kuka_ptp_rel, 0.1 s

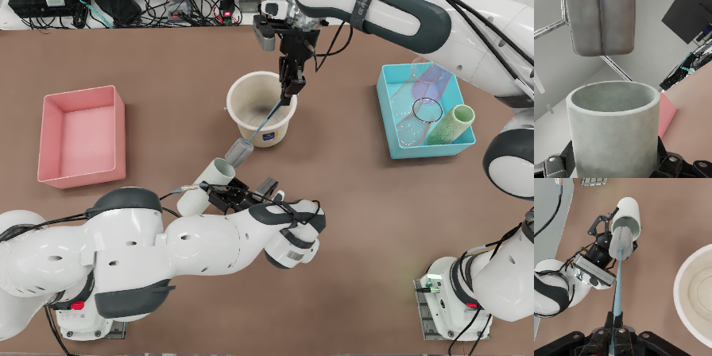R joints 29 22 13 -77 22 87 -60, 397 -43 374, -45 18 -87, 88 23 -41, 2. L joints -88 52 6 -96 48 62 -106, 269 171 170, 57 81 13, 62 -31 -72, 74. Camera -62 -14 1057, 35 2 -94, 0 -100 -2

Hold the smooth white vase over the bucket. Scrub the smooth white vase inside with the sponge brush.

R: PTP_REL {A1 0.13, A2 0.01, A3 -0.15, A4 -0.01, A5 0.06, A6 0.02, A7 -0.04}
R: GRIP(0.4)
L: GRIP(33.6)
